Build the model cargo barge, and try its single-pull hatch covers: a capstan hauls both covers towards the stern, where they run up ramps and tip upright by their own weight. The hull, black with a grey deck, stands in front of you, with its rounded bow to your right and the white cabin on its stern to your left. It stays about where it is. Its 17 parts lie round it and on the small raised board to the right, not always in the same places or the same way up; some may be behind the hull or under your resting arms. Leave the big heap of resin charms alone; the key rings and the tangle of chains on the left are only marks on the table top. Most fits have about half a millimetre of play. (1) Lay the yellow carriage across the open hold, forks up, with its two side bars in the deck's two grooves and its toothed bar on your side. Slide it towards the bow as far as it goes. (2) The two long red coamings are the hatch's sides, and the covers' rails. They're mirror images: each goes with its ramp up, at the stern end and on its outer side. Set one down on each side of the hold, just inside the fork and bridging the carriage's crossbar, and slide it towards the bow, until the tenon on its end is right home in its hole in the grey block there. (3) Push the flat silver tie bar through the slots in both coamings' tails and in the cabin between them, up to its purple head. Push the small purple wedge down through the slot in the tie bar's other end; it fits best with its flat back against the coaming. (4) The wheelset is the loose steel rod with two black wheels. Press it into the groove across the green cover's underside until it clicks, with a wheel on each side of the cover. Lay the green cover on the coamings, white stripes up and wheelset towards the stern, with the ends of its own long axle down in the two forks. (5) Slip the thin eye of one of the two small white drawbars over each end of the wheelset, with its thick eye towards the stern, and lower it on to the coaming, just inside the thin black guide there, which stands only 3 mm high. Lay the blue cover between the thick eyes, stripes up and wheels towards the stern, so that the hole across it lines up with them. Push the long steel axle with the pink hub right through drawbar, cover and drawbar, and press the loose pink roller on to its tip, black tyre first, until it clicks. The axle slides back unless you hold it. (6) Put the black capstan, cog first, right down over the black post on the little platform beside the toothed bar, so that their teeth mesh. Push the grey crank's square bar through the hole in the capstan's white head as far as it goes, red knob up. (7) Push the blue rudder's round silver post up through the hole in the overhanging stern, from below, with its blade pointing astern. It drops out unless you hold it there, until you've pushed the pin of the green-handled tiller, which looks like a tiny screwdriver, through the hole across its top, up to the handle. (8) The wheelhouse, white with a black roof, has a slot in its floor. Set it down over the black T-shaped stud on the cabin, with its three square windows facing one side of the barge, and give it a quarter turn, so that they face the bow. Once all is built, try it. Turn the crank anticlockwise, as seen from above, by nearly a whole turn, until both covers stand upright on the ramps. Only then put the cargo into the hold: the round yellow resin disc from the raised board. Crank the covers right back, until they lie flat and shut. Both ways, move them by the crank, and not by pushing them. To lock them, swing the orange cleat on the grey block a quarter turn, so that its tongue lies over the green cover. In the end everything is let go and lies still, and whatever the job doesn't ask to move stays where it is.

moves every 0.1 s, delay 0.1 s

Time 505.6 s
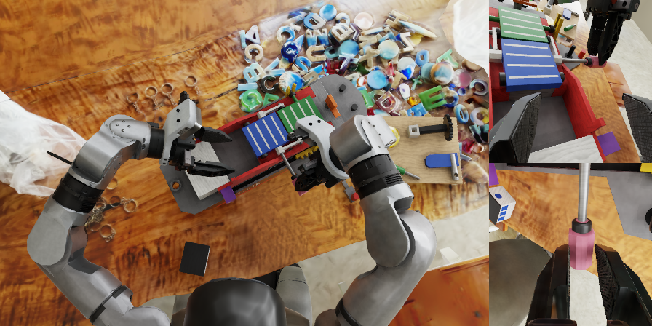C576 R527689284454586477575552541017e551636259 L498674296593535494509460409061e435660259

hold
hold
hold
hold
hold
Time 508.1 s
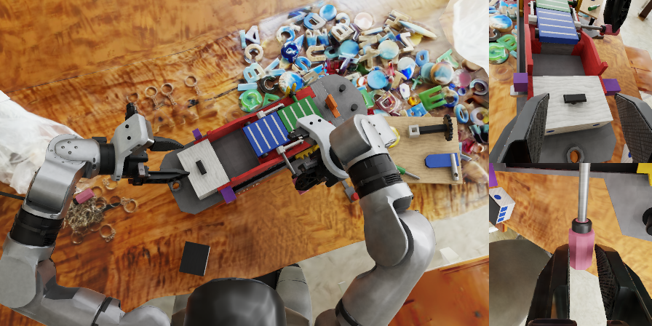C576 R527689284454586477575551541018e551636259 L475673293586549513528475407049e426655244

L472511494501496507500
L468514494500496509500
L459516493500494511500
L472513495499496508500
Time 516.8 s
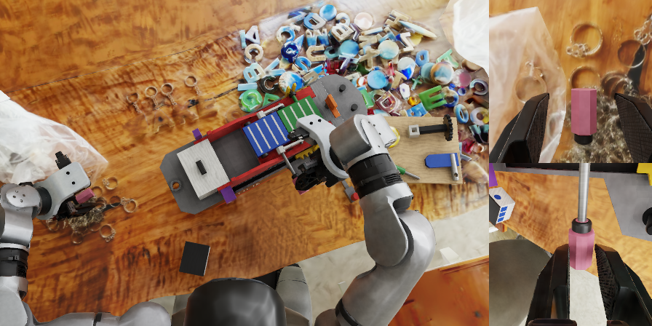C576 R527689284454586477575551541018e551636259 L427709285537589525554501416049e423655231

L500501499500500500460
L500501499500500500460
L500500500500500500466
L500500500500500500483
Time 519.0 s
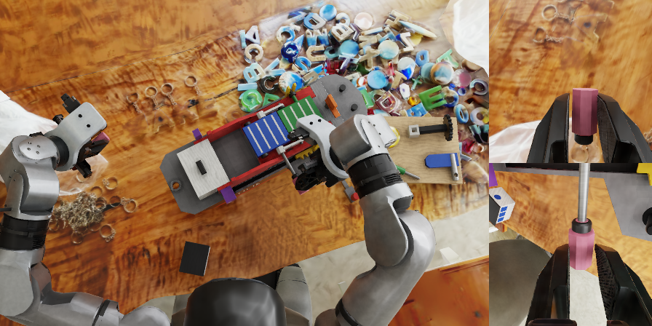C576 R527689284454586477575551541018e551636259 L443684311531583547569514429018e428655247

L514477532506484499490e519500530
L519480532505484497490e523500532
L521480533505482496490
L514484524504484496490
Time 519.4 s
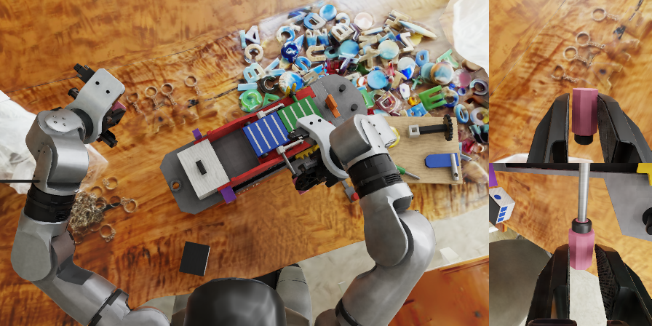C576 R527689284454586477575551541018e551636259 L451679322525579555581514443018e435655258

L515488522503483495490
L517491523502481493490
L526494523500480491490
L526496520499480490490
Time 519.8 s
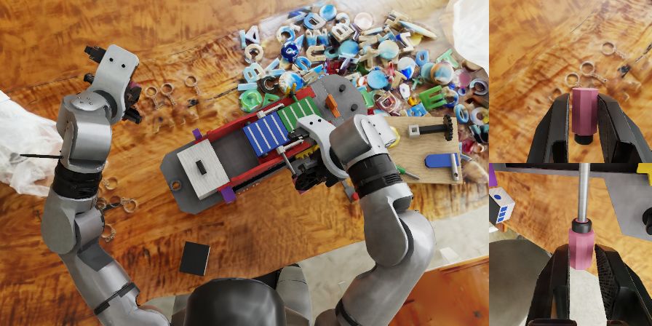C576 R527689284454586477575551541018e551636259 L459678330519578560592507462018e446655266

L523498516499479489490
L524500514499479488490
L529497513499481487490
L529497512499481487490
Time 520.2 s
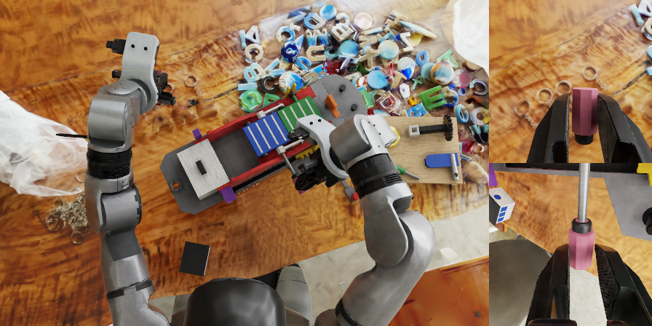C576 R527689284454586477575551541018e551636259 L469681335516578560599492485018e458656271

L532492511500481487490
L534487511502481487490
L537481508502481487490
L540477506503481486490
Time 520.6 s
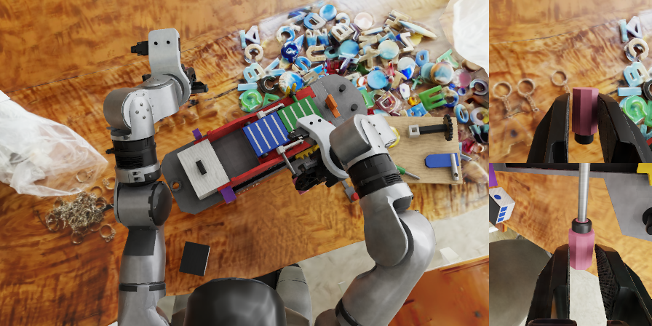C576 R527689284454586477575551541018e551636259 L481682337513579560597478508018e467657273

L525478504504487490490e514503500
L524477500503487491490e516504499
L523476497501485491490
L526478496502488493490
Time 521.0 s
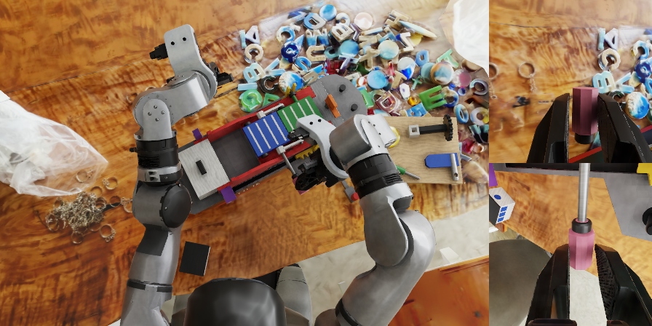C576 R527689284454586477575551541018e551636259 L492680337512579560591467524018e474659272

L523482492500489493490
L520483490500489494490
L523487487499491494490
L516492489500493497490
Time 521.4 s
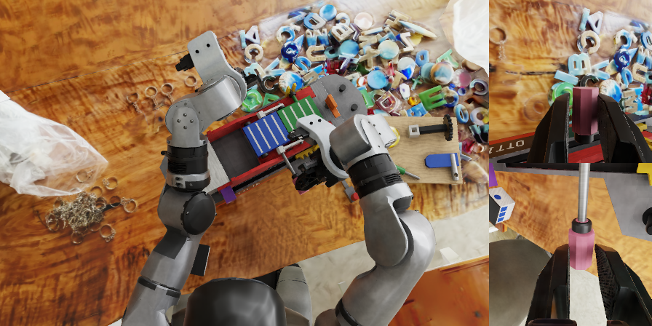C576 R527689284454586477575551541018e551636259 L502679332513581557585461536018e482662271

L509495492501495499490
L505495494503496500490
L504493496504497500490
L504492497504498500490
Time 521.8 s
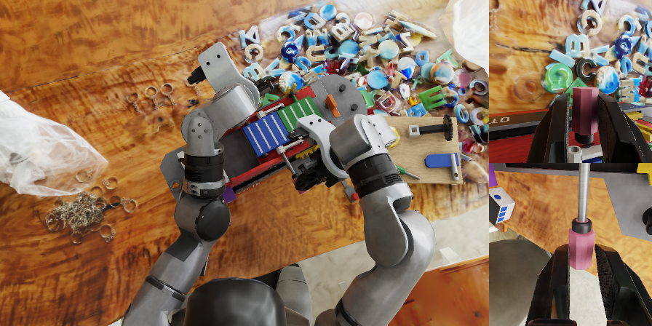C576 R527689284454586477575551541018e551636259 L505682329513583554582460542018e487665269

L502489499504498501490
L502490500505499502490e510497495
L501492500505499502490e511498494
L499493501506499503490
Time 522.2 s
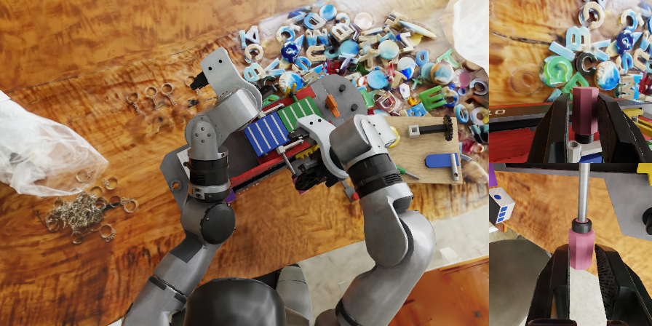C576 R527689284454586477575551541018e551636259 L507684328513584552581460543018e489667268

L497492502506499502490
L499490502506500502490
L500489502506500503490
L500488502506500503490
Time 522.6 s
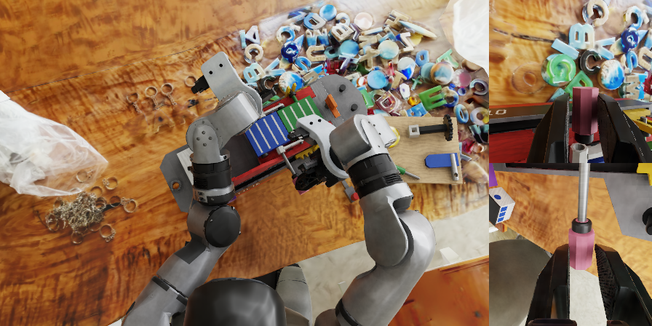C576 R527689284454586477575551541018e551636259 L506685327514584553580459544018e491668267

L500488502505500503490e507494496
L500487502506500503490e506493496
L499487502505500503490
L499486503506500503490
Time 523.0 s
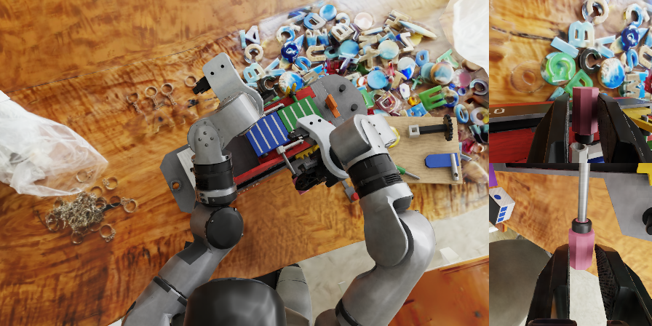C576 R527689284454586477575551541018e551636259 L506686327513584553580460544018e492667267

L499485503506500503490
L499484503506500503490
L499484503506500503490
L499484503506500503490
L499484503506500503490
L499484503506500503490
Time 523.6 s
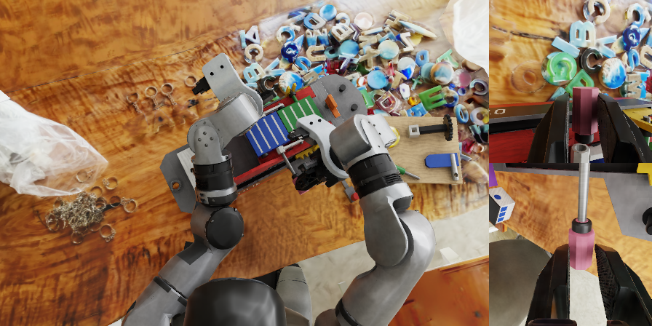C576 R527689284454586477575551541018e551636259 L506685327513584553581460543018e492667266

L499488502505499502490
L499492501503499501490
L500496501
L501498500
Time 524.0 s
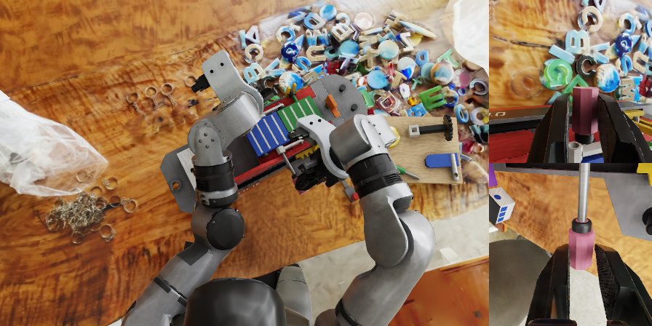C576 R527689284454586477575551541018e551636259 L506683328512582556581459542018e492666266

L500498500
L500498500
L501498500
L500498500
L500498500
L500498500
L501498500
L500498500
L500498500
R499500502 L501501501
R498500504 L501504501
R499500504 L501504501
R499500504 L501506500499501500490
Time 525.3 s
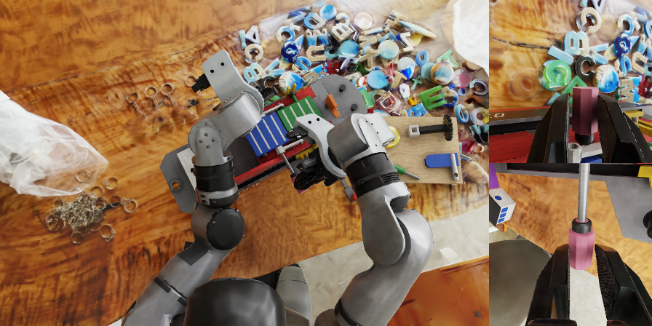C576 R527688284454586477575551541018e550636260 L506683328512582557581459542018e492667266

R499501504 L501506501
R499501504 L501507500
R499501504 L500507500498501500490e503497498
R499500504 L500506501e503496498
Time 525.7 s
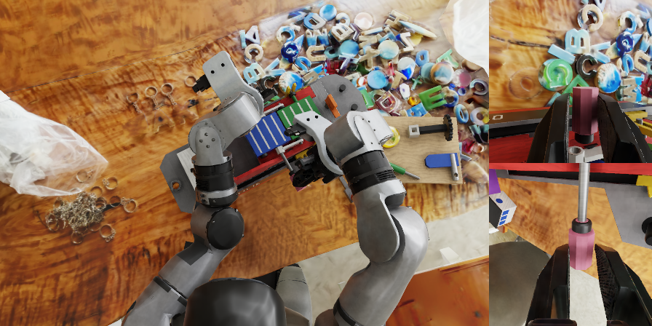C576 R526688285454586477575551541018e549636260 L506685328513582556581459541018e492667266

R499501504 L500507500
R500501503500501500490 L501507500
R500501504 L502504499
R500500504 L501504499
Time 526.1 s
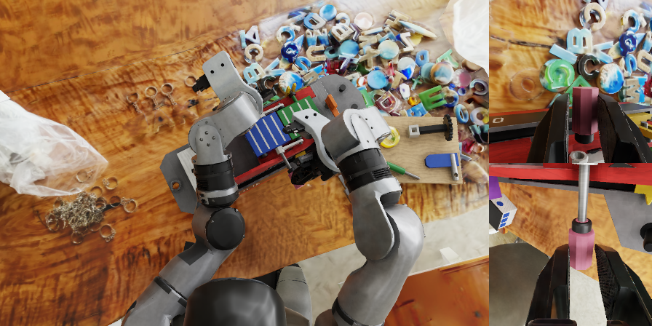C576 R525688286454586477575551541018e547637261 L506686329513582555582460541018e493666266

R500501505 L501504499
R500501505 L501503500
R499501505 L501502500
R500500505 L501502500
